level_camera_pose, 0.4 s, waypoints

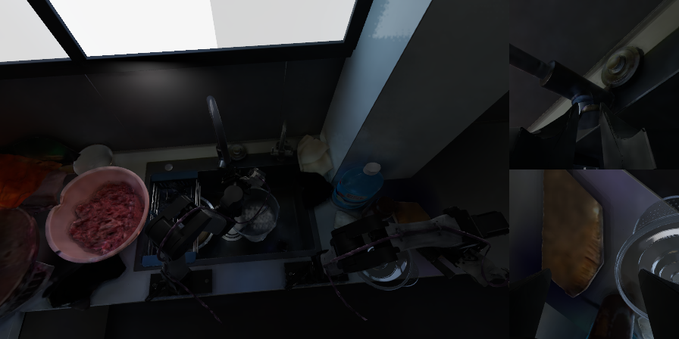R 538 824 172, 43 89 -13, -76 28 -59, 87. L -90 874 470, 9 9 99, 69 71 -13, 21. Camera 977, -1 88 47, 100 2 0
R634706293543589487424528441087 L477719368509509599569571487021

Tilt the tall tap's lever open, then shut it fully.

R635706293544589487424528441087 L478717371506511599570570488009
